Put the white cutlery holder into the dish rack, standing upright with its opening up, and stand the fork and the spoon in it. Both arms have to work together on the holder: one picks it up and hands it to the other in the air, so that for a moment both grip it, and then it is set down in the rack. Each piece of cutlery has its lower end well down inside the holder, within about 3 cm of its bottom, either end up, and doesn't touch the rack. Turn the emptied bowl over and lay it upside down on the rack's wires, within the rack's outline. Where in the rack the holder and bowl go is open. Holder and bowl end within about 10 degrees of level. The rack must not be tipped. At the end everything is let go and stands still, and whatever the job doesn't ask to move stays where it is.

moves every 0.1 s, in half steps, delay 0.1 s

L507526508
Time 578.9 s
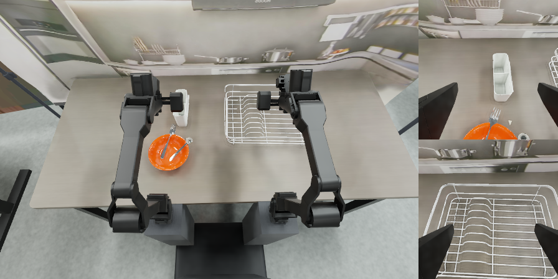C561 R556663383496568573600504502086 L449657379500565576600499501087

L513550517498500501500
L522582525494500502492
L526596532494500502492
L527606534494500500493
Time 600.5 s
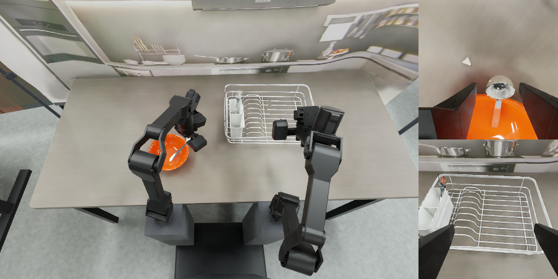C561 R567665359495559581600502505086 L472713365498600500564501423044

L499502498498500501489
L500500500500500500489
L500500500500500500489
L500500500500500500494
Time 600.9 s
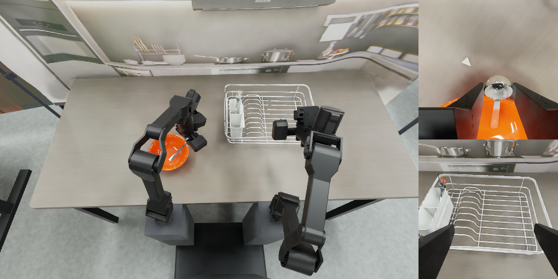C561 R567665359495559581600502505086 L472713365498600500564501423029

L500500500500502500489
L500500500500500500489
L500500500500500500494
L500500500500500500489
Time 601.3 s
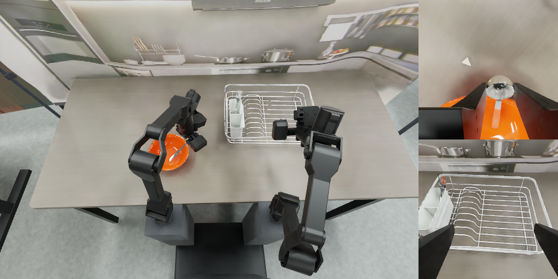C561 R567665359495559581600502505086 L472713365498600500563501423025

L500500500500500500494
L500500500500500500494
L500500500500500500494
L500500500500500500505
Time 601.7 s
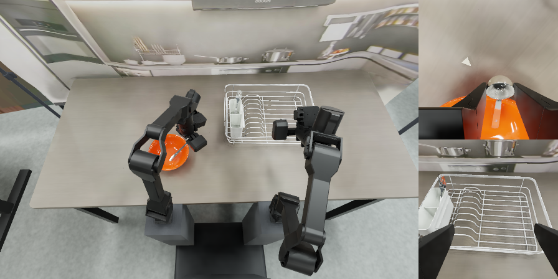C561 R567665359495559581600502505086 L472713365498600500563501423025

hold
hold
L500474500
L499450498
L505418509508498498500
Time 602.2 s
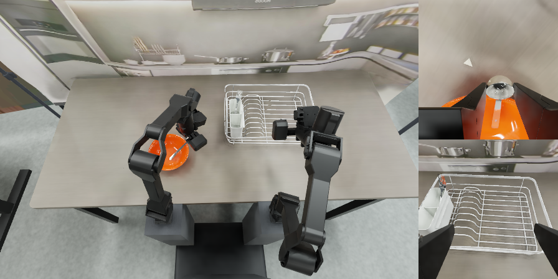C561 R567665359495559581600502505086 L472710366498600500563501423025

L510402518514494498500
L531412555537484491500
L548434582555474483500
L560440593565470474500
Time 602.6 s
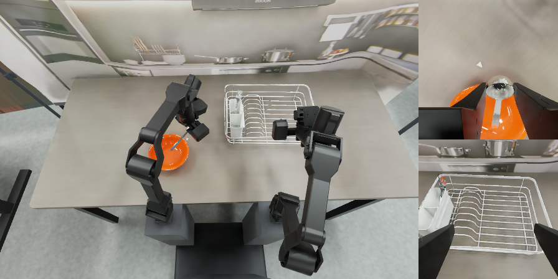C561 R567665359495559581600502505086 L476694372502599516569510428025

L561434590565468468500
L563420575561470460500
L562408565560472457500
L566400545556478450500
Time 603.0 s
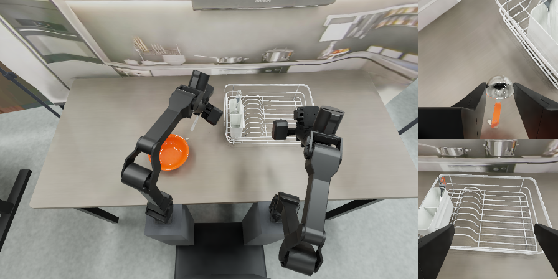C561 R567665359495559581600502505086 L488680389514580558586519452025

L569396529553484446500
L580416496539498455500
L589438471527508465500
L593472455513518481500
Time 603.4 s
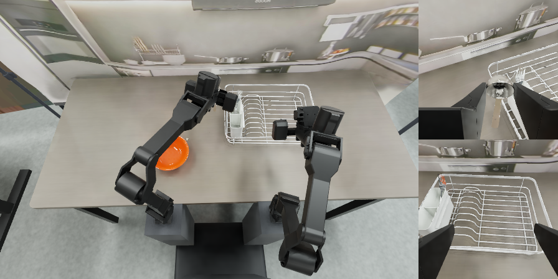C561 R567665359495559581600502505086 L502662392530550581593503463026

L593498447504522493500
L572506455499520498500
L553510467500514500500
L525504486500506500500
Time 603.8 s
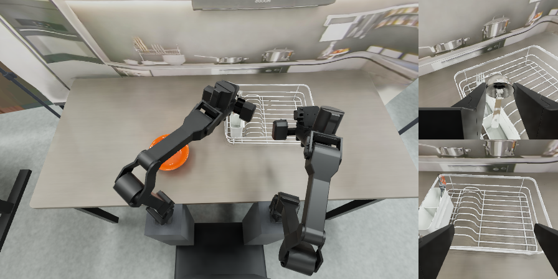C561 R567665359495559581600502505086 L519660383544545578587499451026

L509502495
hold
hold
hold
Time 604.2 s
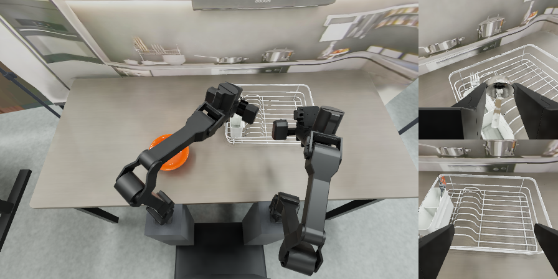C561 R567665359495559581600502505086 L521661382545545577587500450026

hold
L501520496504500499500
L501538491508500500500
L502562487511500501500
L501572483515500500500
L501580481515500500500
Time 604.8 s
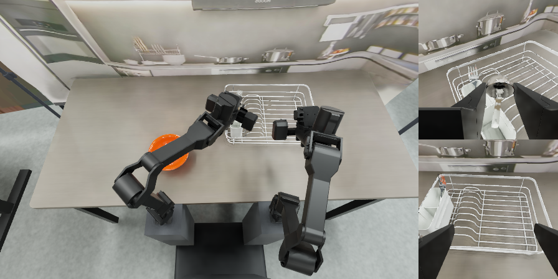C561 R567665359495559581600502505086 L521670380545540579586502450026

L501576481516500499500
L500564485515498500500
L501554489511498501500
L501534491506500500500
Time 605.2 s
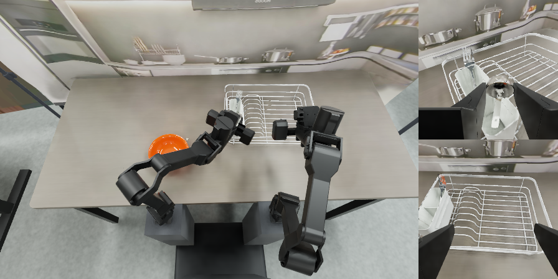C561 R567665359495559581600502505086 L521684376545532583586507450026

L500524494504500501500
L498510499502500501525
L500504500502500499525
L502500499500500500515
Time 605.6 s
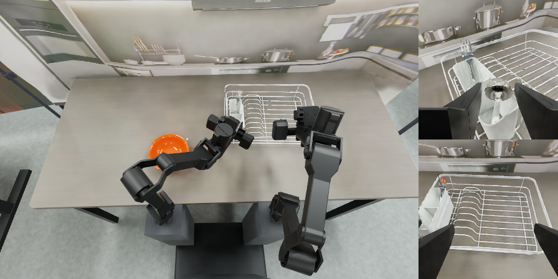C561 R567665359495559581600502505086 L521688375545530584587509451044

hold
hold
hold
hold
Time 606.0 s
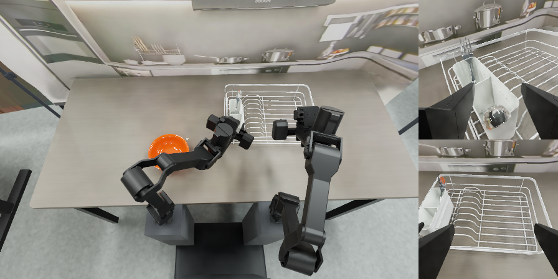C561 R567665359495559581600502505086 L521688375545530584586509451050

hold
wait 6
L490486482
L481472464
L456464451501500510500
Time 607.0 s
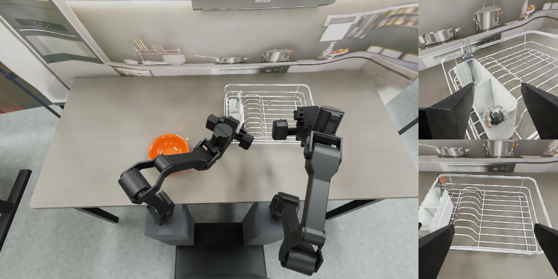C561 R567665359495559581600502505086 L520686373545529584586509450050

L436462446502498520500
L407490482504498549500
L387516520507500571500
L373530530504504582500
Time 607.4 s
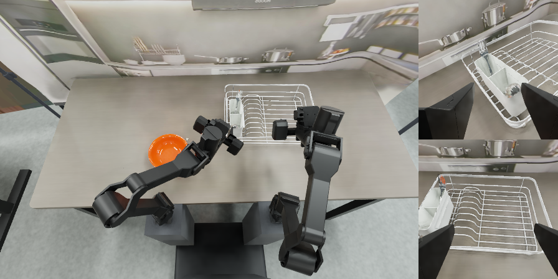C561 R567665359495559581600502505086 L506681367537537585582529451050

L375530521502508581500
L375532507495510579500
L373532495490512576500
L376532477484518572494
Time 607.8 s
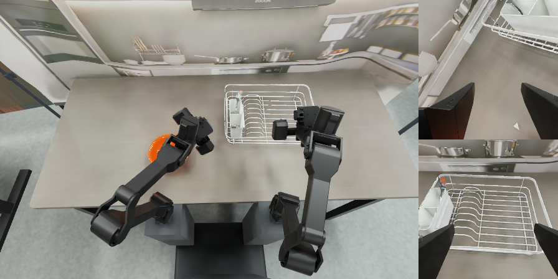C561 R567665359495559581600502505086 L482687370518553583551566446050

L377532466481520568494
L386528449477526563500
L390530435473528563500
L402530419471534555500
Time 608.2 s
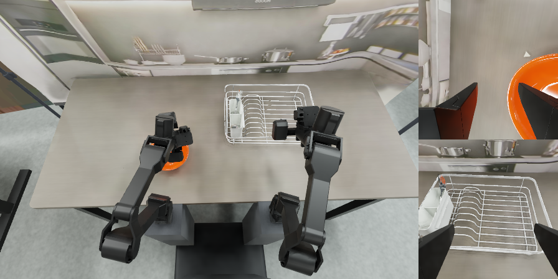C561 R567665359495559581600502505086 L459693362504569572509572431043

L413528407467538550500
L432528393467542543500
L451530385469546537500
L471542419480534523500
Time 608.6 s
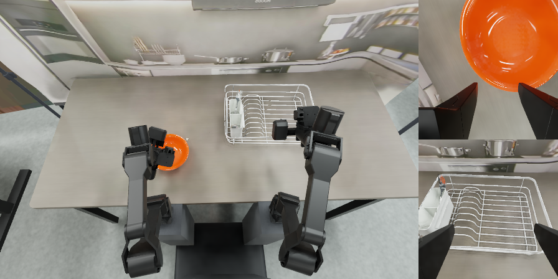C561 R567665359495559581600502505086 L443698342497583556468552421043

L489552457488520510500
L500534485496506501500
L499510496
hold
